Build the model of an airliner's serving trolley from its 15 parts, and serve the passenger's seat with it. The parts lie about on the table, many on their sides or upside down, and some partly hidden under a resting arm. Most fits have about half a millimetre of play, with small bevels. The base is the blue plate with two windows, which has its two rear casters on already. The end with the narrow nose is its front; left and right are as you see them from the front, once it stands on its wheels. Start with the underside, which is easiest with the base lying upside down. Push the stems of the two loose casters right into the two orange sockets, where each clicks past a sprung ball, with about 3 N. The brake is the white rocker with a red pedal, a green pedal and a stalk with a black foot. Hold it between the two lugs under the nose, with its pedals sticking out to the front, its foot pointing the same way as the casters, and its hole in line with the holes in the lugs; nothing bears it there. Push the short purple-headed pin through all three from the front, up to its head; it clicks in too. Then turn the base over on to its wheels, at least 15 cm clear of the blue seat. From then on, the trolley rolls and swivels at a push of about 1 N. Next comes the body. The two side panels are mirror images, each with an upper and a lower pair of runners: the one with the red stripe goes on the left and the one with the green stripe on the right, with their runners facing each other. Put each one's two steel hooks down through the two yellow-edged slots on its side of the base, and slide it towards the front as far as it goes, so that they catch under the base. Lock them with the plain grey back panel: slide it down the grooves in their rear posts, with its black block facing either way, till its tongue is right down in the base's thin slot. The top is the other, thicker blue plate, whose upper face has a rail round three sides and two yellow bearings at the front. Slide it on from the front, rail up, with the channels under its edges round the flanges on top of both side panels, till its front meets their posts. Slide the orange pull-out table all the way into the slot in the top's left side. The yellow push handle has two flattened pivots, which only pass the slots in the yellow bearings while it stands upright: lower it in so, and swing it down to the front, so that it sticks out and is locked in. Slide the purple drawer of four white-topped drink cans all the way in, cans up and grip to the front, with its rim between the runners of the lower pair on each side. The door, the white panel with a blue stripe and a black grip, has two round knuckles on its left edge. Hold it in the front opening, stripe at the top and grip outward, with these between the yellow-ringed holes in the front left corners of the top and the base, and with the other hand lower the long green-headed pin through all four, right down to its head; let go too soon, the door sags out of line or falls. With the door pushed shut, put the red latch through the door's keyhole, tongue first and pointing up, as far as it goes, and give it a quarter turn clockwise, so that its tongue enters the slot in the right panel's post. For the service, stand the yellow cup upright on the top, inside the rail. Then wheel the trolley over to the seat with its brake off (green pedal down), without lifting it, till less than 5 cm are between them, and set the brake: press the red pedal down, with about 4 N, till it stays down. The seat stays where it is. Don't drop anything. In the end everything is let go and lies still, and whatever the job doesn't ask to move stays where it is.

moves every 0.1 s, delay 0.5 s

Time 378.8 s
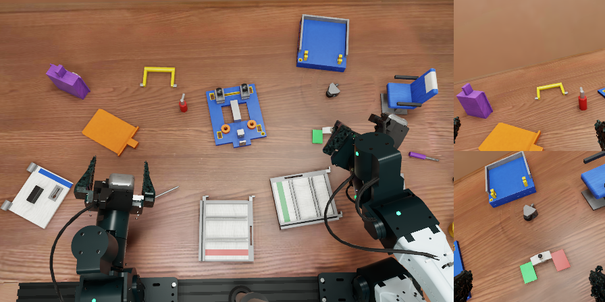C571 R566682325513559580590527465076 L449679307502508600597525496090

R499498530505518495494
R497501531506518494494
R495504531505516493500
R495509528505516492500
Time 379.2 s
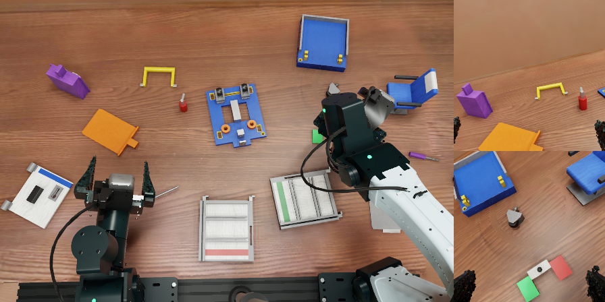C571 R565687336531568566581518444073 L449679307502508600597525496090

R494510530507515491500
R492512531507515490500
R492517527507514489494
R492515525510512489495
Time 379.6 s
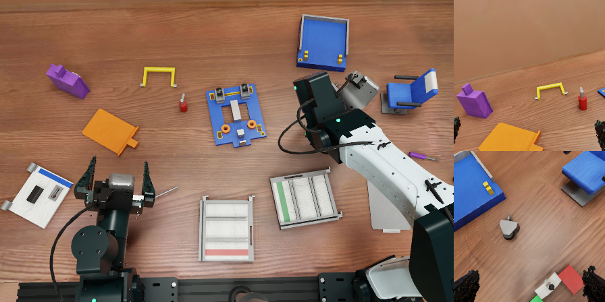C571 R564693344545569557572510432068 L449679307502508600597525496090

R492513523511510490500
R495506518510508491500
R499502518509506493500
R502499517509505494500
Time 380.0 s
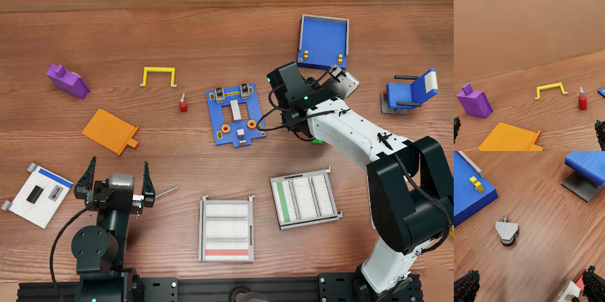C571 R561703351558566548564500423067 L449679307502508600597525496090

R504499516508504495500
R504499515507504495500
R504498515507503496500
R503497515507503496500
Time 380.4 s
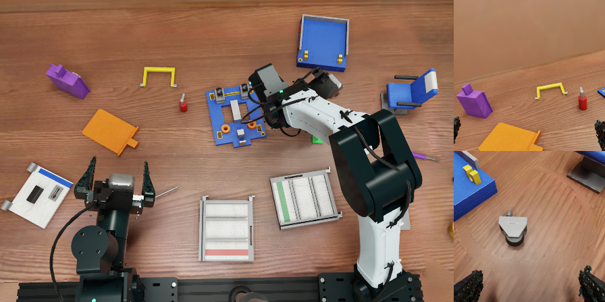C571 R559712356567559545558496418063 L449679307502508600597525496090

R505497514506503496500
R506498514506503496500
R507498513506503496500
R506495512505503496500
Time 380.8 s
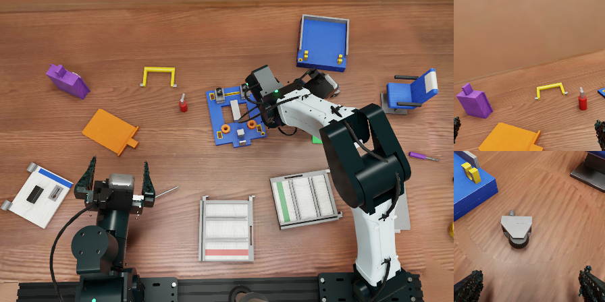C571 R559715357570556544556496417063 L449679307502508600597525496090

R505493511505502497500
R504491511505502497500
R505491510505502497500
R505491509505502497500
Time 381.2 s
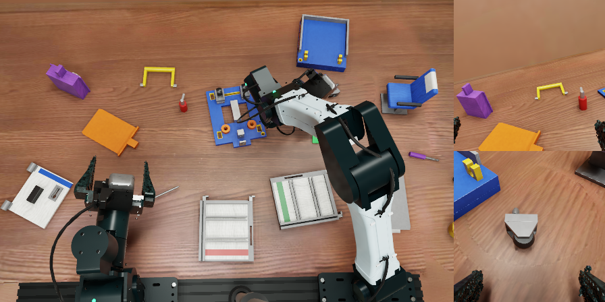C571 R559717359571555545555496417063 L449679307502508600597525496090

R505491509505502497500
R504492508504502497500
R502495505502501498500
R501498502
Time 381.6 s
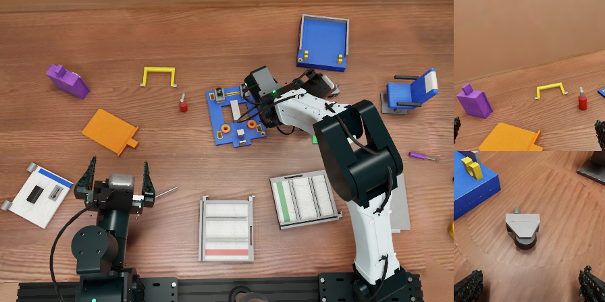C571 R559718359571554545555496417063 L449679307502508600597525496090

hold
hold
hold
hold
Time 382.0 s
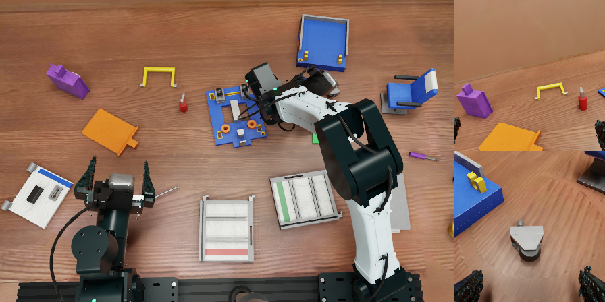C571 R560716362573551546554498416063 L449679307502508600597525496090

hold
R507505505500499501500
R513508508
R518512507499498500500
R515515499495497498500
R511518495493496498500
R508517495493496499500
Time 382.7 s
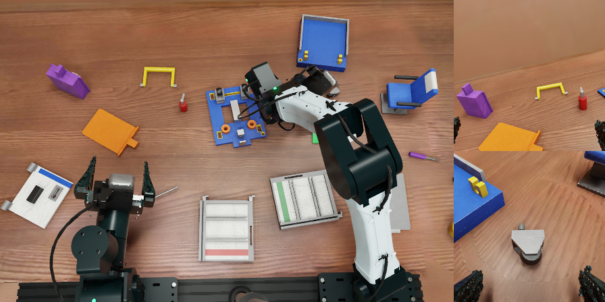C571 R561716362573550546554499416063 L449679307502508600597525496090

R508517495494497499500
R508516495494498500500
R507516495494498500500
R506516495495498501500
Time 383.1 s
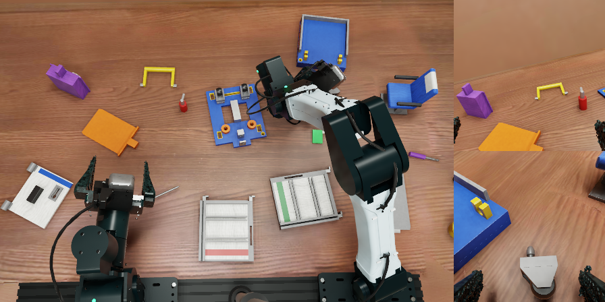C571 R565716367573548549553505415063 L449679307502508600597525496090

R506516496495498501500
R505516494495498501500
R502515493495498501492
R500513492495498501492
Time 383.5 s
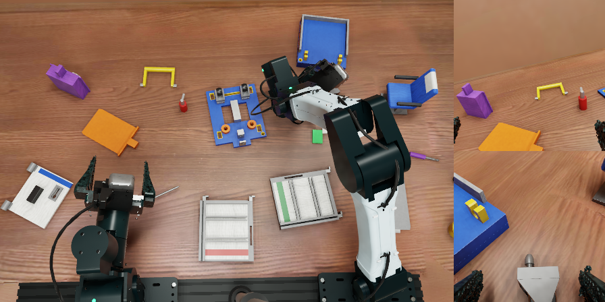C571 R568717369573548549554503416063 L449679307502508600597525496090

R500512492496498501500
R499511492496498501500
R500511492496498501500
R499509494497498501500
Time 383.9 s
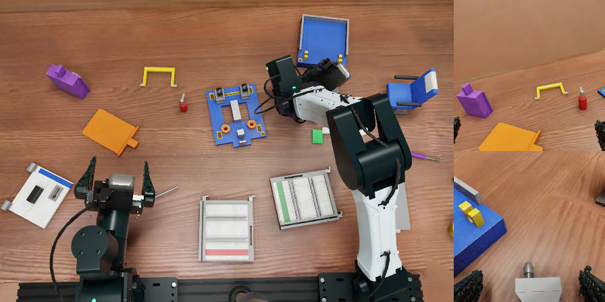C571 R570719370573548549554503416061 L449679307502508600597525496090

R499505497498499501493
R499502499499499500493
hold
hold
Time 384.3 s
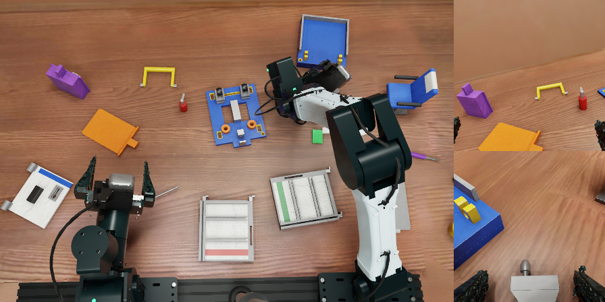C571 R570720369573549548555501416056 L449679307502508600597525496090

hold
hold
R500499500500500500492
R500499500500500500492
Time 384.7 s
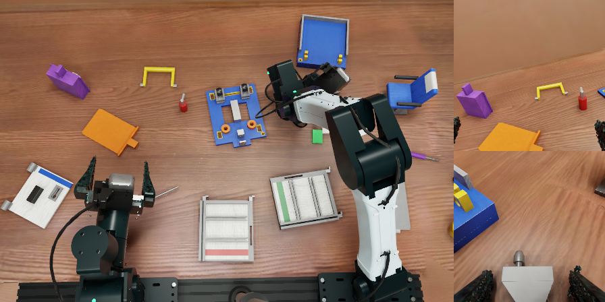C571 R570722368572550548556500417049 L449679307502508600597525496090

hold
hold
hold
hold
R500499500500500500478
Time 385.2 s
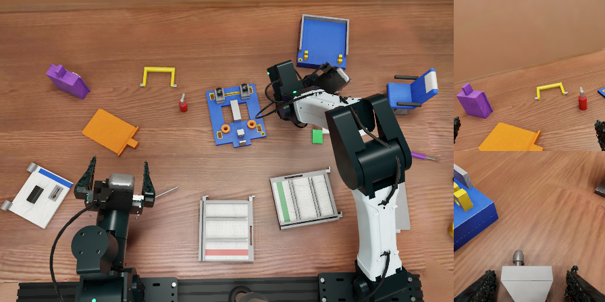C571 R570722368572550548556499417044 L449679307502508600597525496090

R500499500500500500478
R500499500500500500490
R500499500500500500491
R500499500500500500491
R500499500500500500491
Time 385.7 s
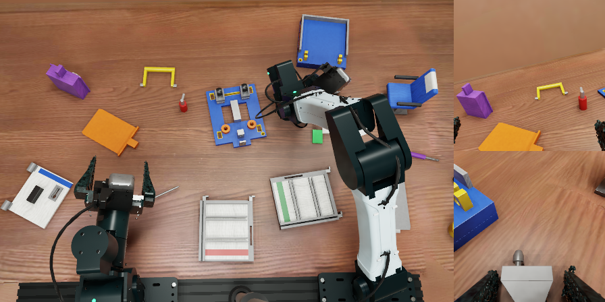C571 R570722368572550548556499417036 L449679307502508600597525496090

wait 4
R499485500
R499470500501501501490
R488463497501499508490
R475457499504498516490
R465459500506499524490
R457465500507499528490
R453473500506500530490
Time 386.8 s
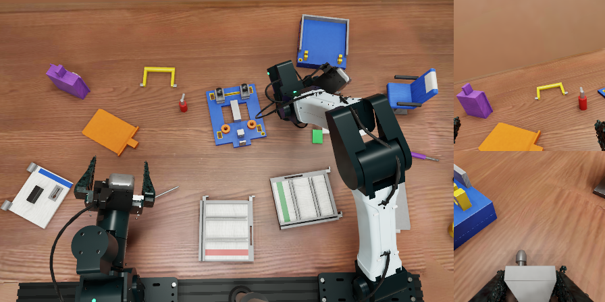C571 R570722366572551546556496417030 L449679307502508600597525496090

R454477498503501531490
R456478500502503531490
R456477501502504531490
R457477502502505531490
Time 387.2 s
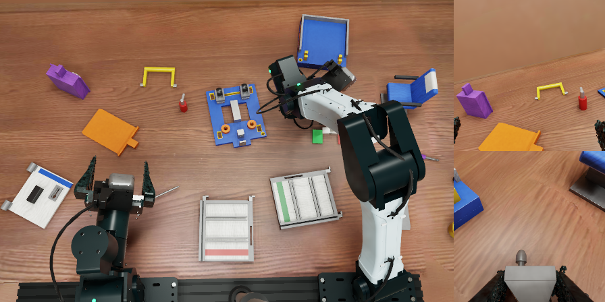C571 R568715361567562542557493418030 L449679307502508600597525496090

R459478501501505531490
R459478501500505531490
R460478500498505530490
R460477500497506530490
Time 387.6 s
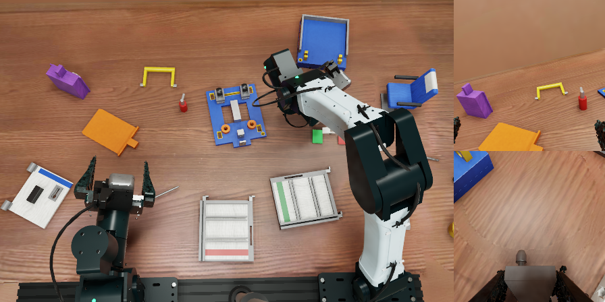C571 R558714356550579535556502417030 L449679307502508600597525496090

R460476500497507530490
R462477501497508530490
R464477500496508529490
R465477500494509528490
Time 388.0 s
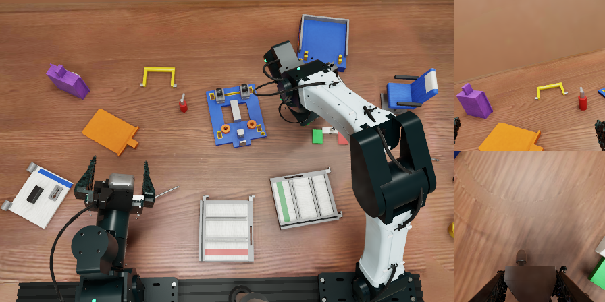C571 R549714352531591527550508414030 L449679307502508600597525496090

R464477499493509528490
R464479500493509528490
R465483497491509528490
R465485496489509527490
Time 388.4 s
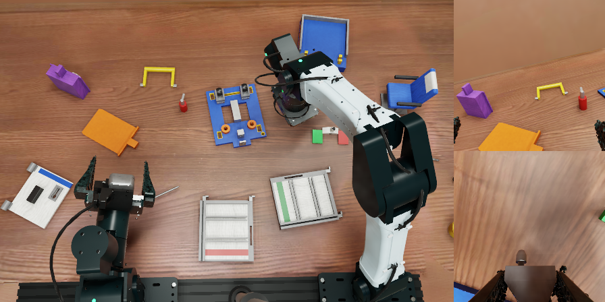C571 R540713349509598516543511410030 L449679307502508600597525496090

R465486496488508527490
R466488497488508525490
R470491497488508523490
R474492498489507519490
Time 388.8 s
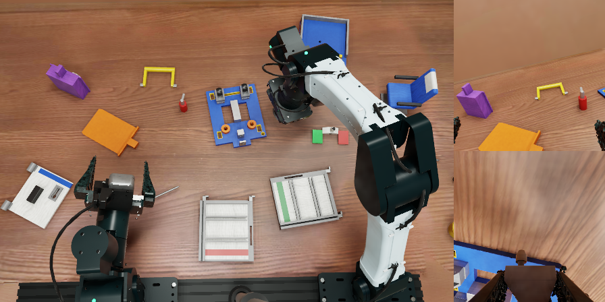C571 R531710346486599507533511406030 L449679307502508600597525496090

R480495501492505515490
R485498503495504511490
R489501505496504509490
R491503505497504508490
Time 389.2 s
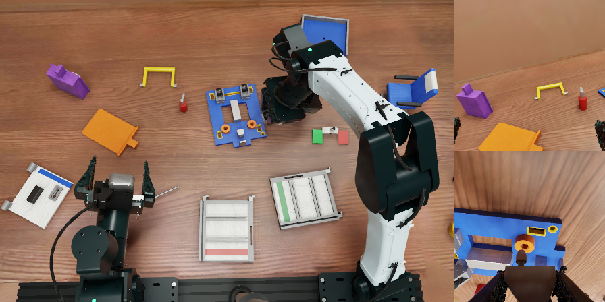C571 R524708343465594496525505403030 L449679307502508600597525496090

R492506504497503507490
R493507501496503506490
R495507499496503505490
R496506499496502504490
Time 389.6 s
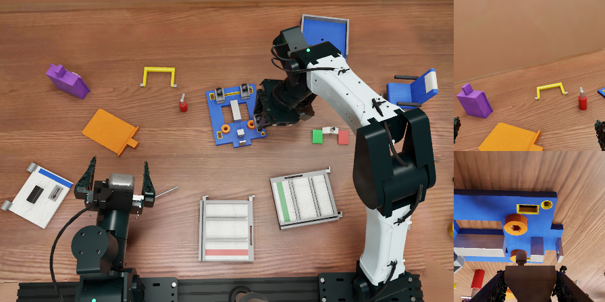C571 R519709341455589490521500402030 L449679307502508600597525496090

R497504500496502503490
R497503501497502503490
R497502501497502503490
R497501501498502503490
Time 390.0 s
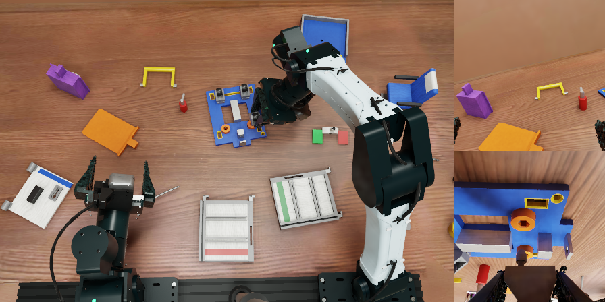C571 R517709342451587491520501402030 L449679307502508600597525496090

R498501502498502503490
R498500502
hold
R499499502
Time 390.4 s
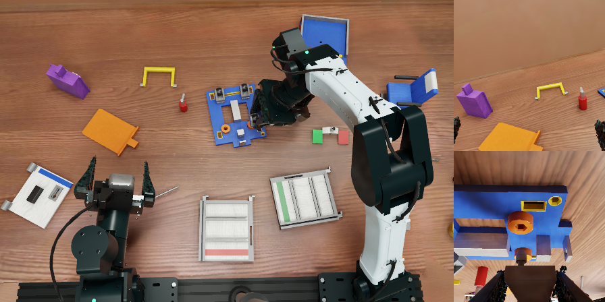C571 R517710341451586490519500402030 L449679307502508600597525496090

R499499502
hold
hold
hold
